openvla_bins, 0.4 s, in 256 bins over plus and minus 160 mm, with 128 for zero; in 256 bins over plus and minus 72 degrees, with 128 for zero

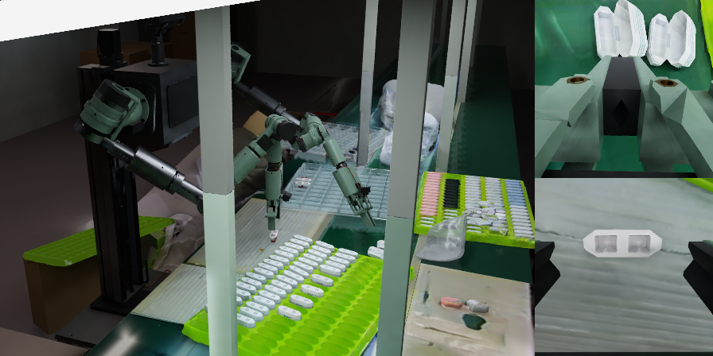R 22 147 1893, 0 94 34, -18 34 -92, 74. L 328 143 1895, 42 89 -19, -57 10 -81, 0. Camera 846, 0 -94 -34

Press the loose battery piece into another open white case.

126 128 128 128 128 128 255 128 128 128 128 128 128 0
